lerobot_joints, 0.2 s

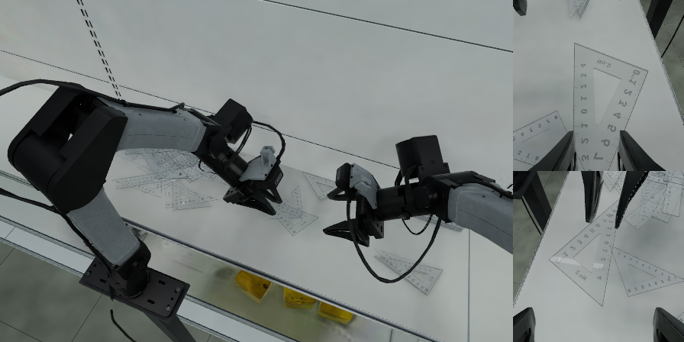R joints 31 97 59 -27 -50 -56, 241 -18 116, -16 80 -58, 99 17 -4, 78. L joints -17 90 46 -31 53 69, 232 100 89, -8 -81 -58, -100 8 3, 28. Camera -122 -1 725, 54 21 -82, 37 -93 0
{"right_j1.pos": 30.5, "right_j2.pos": 96.6, "right_j3.pos": 58.6, "right_j4.pos": -27.2, "right_j5.pos": -49.9, "right_j6.pos": -56.0, "right_grip.pos": 79, "left_j1.pos": -16.8, "left_j2.pos": 90.0, "left_j3.pos": 45.7, "left_j4.pos": -30.7, "left_j5.pos": 53.2, "left_j6.pos": 69.4, "left_grip.pos": 29}

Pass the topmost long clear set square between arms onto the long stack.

{"right_j1.pos": 30.5, "right_j2.pos": 96.6, "right_j3.pos": 58.6, "right_j4.pos": -27.2, "right_j5.pos": -49.9, "right_j6.pos": -56.0, "right_grip.pos": 78, "left_j1.pos": -16.9, "left_j2.pos": 89.6, "left_j3.pos": 46.2, "left_j4.pos": -30.5, "left_j5.pos": 53.4, "left_j6.pos": 69.2, "left_grip.pos": 26}
